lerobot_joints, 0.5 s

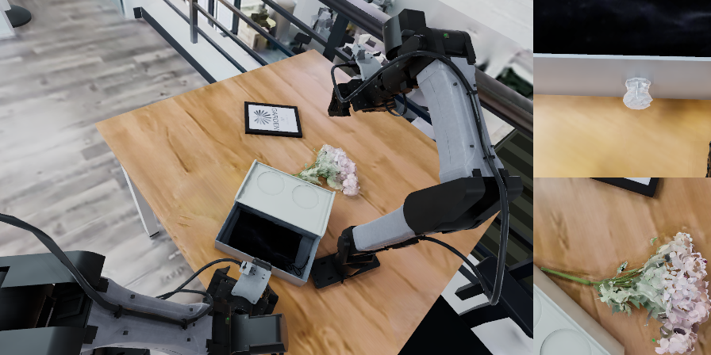R joints -12 78 98 -84 -7 -11, 277 -334 296, 45 2 -89, 1 -100 -2, 94. L joints -107 92 40 -14 -48 -54, 31 -30 50, 62 -47 -62, -65 -76 -7, 94. Camera -123 105 711, 50 -34 -80, -35 -92 18
{"right_j1.pos": -12.4, "right_j2.pos": 77.5, "right_j3.pos": 97.8, "right_j4.pos": -84.2, "right_j5.pos": -6.6, "right_j6.pos": -11.2, "right_grip.pos": 100, "left_j1.pos": -106.8, "left_j2.pos": 92.0, "left_j3.pos": 40.2, "left_j4.pos": -14.2, "left_j5.pos": -47.9, "left_j6.pos": -54.3, "left_grip.pos": 100}

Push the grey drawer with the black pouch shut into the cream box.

{"right_j1.pos": -12.4, "right_j2.pos": 77.5, "right_j3.pos": 97.8, "right_j4.pos": -84.2, "right_j5.pos": -6.6, "right_j6.pos": -11.2, "right_grip.pos": 100, "left_j1.pos": -96.1, "left_j2.pos": 99.4, "left_j3.pos": 41.6, "left_j4.pos": 3.5, "left_j5.pos": -40.1, "left_j6.pos": -40.8, "left_grip.pos": 100}
